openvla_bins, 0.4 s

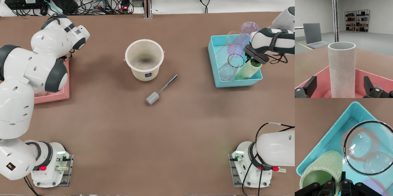R 561 -205 1018, 0 34 94, -70 -67 24, 9. L -605 -142 1031, -74 68 -2, -65 -70 29, 86. Camera 1057, -2 -35 -94

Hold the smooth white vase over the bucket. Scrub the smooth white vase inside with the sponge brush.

128 127 121 126 128 129 76 128 128 128 128 128 128 255
